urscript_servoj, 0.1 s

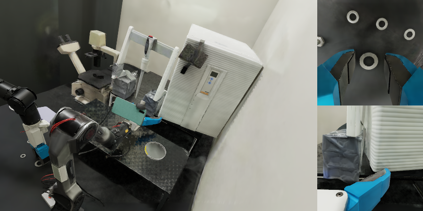R joints -1 88 -30 0 -55 137, 517 -300 213, 100 -5 -6, -5 -100 1, 157. L joints -71 93 -71 9 68 71, 109 -23 28, 10 -7 -99, -20 -98 4, 44. Camera -242 -525 782, 82 19 -54, 38 -88 27
servoj([-0.0208, 1.5290, -0.5214, -0.0058, -0.9597, 2.3930]) # right
rq_move(0) # right
servoj([-1.2368, 1.6156, -1.2375, 0.1605, 1.1886, 1.2314]) # left
rq_move(183) # left

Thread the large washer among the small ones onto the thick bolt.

servoj([-1.2578, 1.6498, -1.2355, 0.1561, 1.2004, 1.2122]) # left
